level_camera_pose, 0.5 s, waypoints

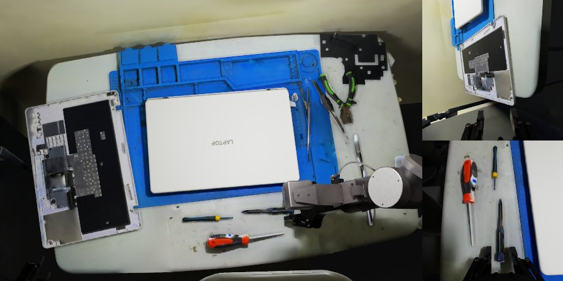R 156 1123 164, -58 81 -3, -4 1 100, 26. L -312 1064 43, 20 54 81, 4 83 -56, 39. Camera 1147, 0 97 26, 100 0 0
R539781291442581497496501600026 L422766261520554581504583444039

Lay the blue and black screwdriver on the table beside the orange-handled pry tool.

R547762293441581497496500600051 L422766261520554582504583444040
